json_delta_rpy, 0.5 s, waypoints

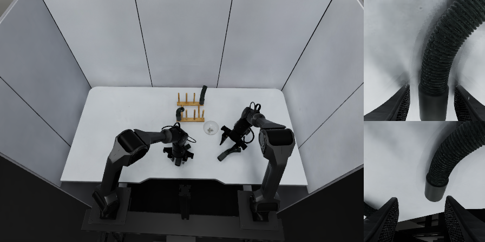R 285 -199 64, -26 43 -87, -70 -70 -14, 46. L 232 33 16, -11 3 -99, -21 -98 0, 46. Camera -196 -11 1059, 53 3 -85, 2 -100 -2

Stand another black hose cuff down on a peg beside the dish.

{"right": {"position": {"x": -19.8, "y": 0.9, "z": -1.4}, "rotation": {"roll": 1.8, "pitch": 5.9, "yaw": -1.4}}, "left": {"rotation": {"roll": -0.5, "pitch": -0.4, "yaw": -0.3}}}
